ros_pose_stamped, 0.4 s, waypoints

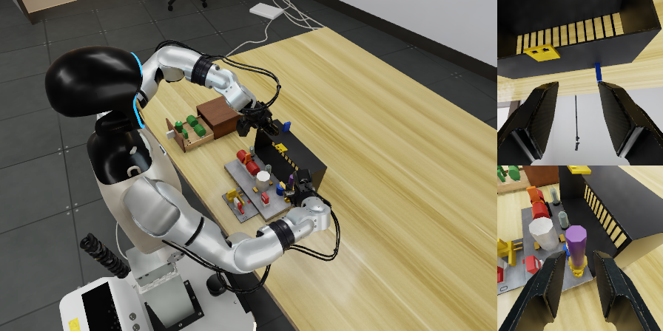R 352 -94 101, 27 83 -49, 95 -31 0, 27. L 381 56 175, 60 -9 -79, 19 98 3, 37. Camera -16 -480 790, 33 56 -76, 86 -51 0
right_pose: {position: {x: 0.3516, y: -0.0939, z: 0.1014}, orientation: {x: -0.698, y: -0.507, z: -0.408, w: 0.299}}
right_gripper: {position: 0.0270}
left_pose: {position: {x: 0.3815, y: 0.0558, z: 0.1754}, orientation: {x: 0.095, y: 0.942, z: -0.015, w: 0.321}}
left_gripper: {position: 0.0374}

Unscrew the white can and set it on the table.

right_pose: {position: {x: 0.3408, y: -0.1238, z: 0.1249}, orientation: {x: -0.691, y: -0.505, z: -0.418, w: 0.305}}
right_gripper: {position: 0.0274}
left_pose: {position: {x: 0.3124, y: 0.0125, z: 0.1138}, orientation: {x: 0.325, y: 0.933, z: -0.046, w: 0.150}}
left_gripper: {position: 0.0549}
